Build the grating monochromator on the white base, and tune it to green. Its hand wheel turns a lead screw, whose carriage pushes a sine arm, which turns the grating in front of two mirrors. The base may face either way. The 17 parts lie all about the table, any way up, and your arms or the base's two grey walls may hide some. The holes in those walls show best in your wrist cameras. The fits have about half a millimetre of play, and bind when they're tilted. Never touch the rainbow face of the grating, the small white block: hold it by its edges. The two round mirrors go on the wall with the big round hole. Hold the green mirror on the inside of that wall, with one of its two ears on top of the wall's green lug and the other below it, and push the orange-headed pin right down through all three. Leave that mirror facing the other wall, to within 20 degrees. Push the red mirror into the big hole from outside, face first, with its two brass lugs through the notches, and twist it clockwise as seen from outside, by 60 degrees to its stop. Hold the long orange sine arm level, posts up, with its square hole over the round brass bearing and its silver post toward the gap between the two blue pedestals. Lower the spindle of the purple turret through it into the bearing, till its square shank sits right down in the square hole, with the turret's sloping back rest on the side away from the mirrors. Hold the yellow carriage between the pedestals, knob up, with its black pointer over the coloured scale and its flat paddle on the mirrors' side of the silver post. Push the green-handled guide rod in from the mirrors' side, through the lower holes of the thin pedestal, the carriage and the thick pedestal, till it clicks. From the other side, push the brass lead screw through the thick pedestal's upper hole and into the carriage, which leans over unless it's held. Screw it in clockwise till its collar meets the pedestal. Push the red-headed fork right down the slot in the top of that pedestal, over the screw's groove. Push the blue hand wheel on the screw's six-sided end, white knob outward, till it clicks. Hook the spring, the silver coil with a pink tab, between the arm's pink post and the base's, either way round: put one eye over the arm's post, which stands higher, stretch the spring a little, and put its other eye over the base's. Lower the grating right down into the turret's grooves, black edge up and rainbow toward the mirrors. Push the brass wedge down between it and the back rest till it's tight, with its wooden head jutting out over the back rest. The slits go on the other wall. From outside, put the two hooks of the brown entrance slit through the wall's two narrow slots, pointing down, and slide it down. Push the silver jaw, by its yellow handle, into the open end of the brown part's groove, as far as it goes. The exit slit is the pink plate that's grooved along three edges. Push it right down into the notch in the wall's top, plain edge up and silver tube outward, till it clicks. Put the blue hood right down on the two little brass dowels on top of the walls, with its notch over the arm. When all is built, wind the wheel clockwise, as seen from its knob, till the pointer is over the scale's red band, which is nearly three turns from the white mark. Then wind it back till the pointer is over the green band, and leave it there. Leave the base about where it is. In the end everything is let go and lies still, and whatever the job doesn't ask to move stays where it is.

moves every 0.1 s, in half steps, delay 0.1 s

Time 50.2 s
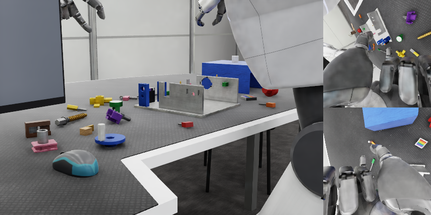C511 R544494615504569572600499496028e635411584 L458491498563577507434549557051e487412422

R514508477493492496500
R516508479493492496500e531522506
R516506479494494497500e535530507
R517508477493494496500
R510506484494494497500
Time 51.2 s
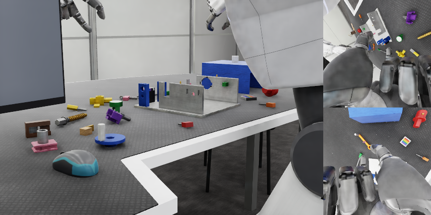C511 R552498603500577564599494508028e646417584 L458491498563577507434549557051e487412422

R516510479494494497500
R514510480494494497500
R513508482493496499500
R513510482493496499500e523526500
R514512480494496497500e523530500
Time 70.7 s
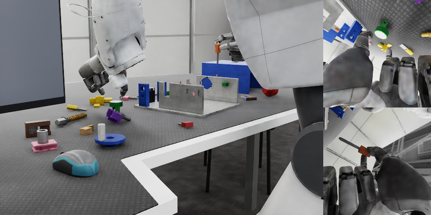C511 R549507582411522460542506409010e659458583 L465542531513587547404499528051e476445442

R496494501496504504493
R496494501497504503493
R494494503496504501493
R494494503494504503493
R494496503494506503493e507512493
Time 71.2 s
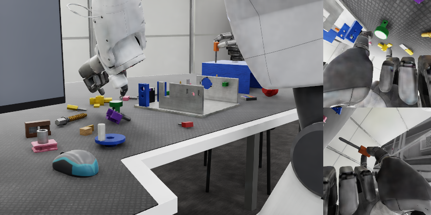C511 R548505583409519463538503408010e659459583 L465542531513587547404499528051e476445442

R494496503496504501493e507512493
R497496503496504501493
R497496500 Le500506492
Le500506492
hold
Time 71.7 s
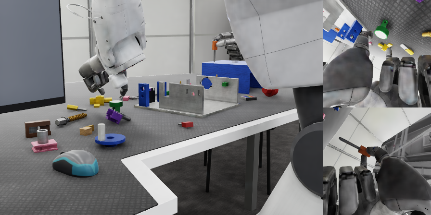C511 R547505584407516466535500406010e660461582 L465542531513587547404499528051e476446441

hold
hold
hold
hold
hold
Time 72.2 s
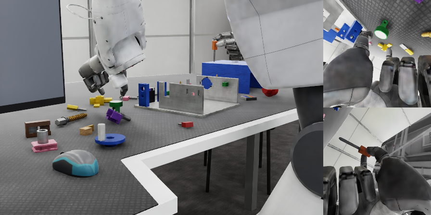C511 R547505584407516466535500406010e660461582 L465542531513587547404499528051e476446441

hold
L501506504
L503512508
L504512510
L504510507
L504508507
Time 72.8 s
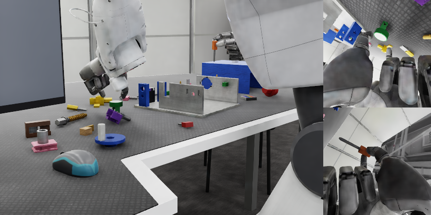C511 R547505584407516466535500406010e660461582 L465545532513587547404499528051e476447443

L503508508
L501508507
L503508506
L503508506
L503506506
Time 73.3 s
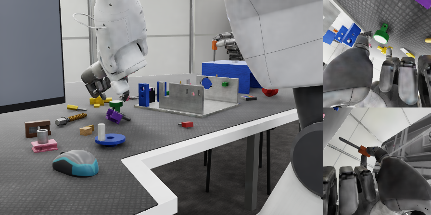C511 R547505584407516466535500406010e660461582 L466547533513587547404499527051e476449445

L503506506
L503506506
L503506506
L501506504
L503504503
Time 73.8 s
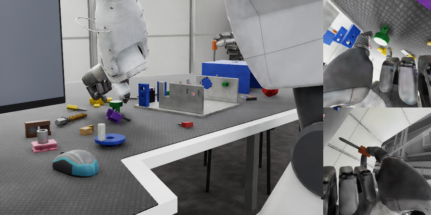C511 R547505584407516466535500406010e660461582 L466549534513587547404499528051e477451447

L501504504
L501506504e501512496
L501506504e501514496
L501508501
L503504503
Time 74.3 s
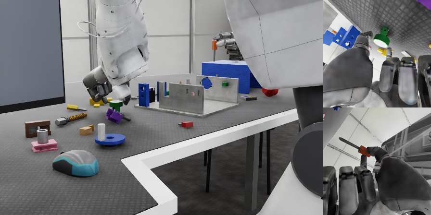C511 R547505584407516466535500406010e660461582 L466550535513587547404499528051e477453447

hold
hold
hold
hold
L500500500500500500473
L500500500500500500473
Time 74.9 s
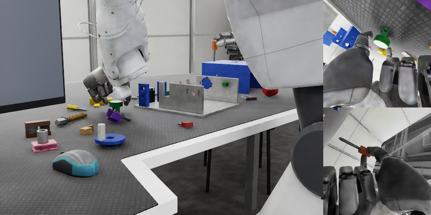C511 R547505584407516466535500406010e660461582 L467550536513587547404499528044e477453447

L500500500500500500489
L500500500500500500492
L500500500500500500492
L500500500500500500492
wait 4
R503502494 L500488500
R506506486497502500493 L500476500
R507508482 L497472500
